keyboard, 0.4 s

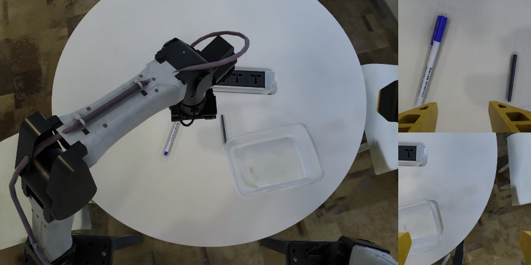R 350 418 189, -1 89 45, 100 2 -2, 94. L -22 634 257, 0 100 9, 100 -1 7, 44. Camera 725, -1 95 31, 100 1 0

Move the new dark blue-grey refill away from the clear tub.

L> d28 f19 w4 k2 x8
